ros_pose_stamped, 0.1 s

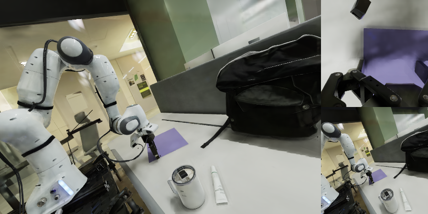R 427 11 5, 4 5 -100, 37 93 6, 88. Camera 191 -698 419, 47 86 -19, 77 -51 -38
pose: {position: {x: 0.4272, y: 0.0107, z: 0.0046}, orientation: {x: 0.191, y: 0.981, z: 0.027, w: 0.016}}
gripper: {position: 0.0881}

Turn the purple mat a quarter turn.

pose: {position: {x: 0.4334, y: 0.0057, z: 0.0405}, orientation: {x: 0.107, y: 0.994, z: 0.027, w: 0.009}}
gripper: {position: 0.0884}
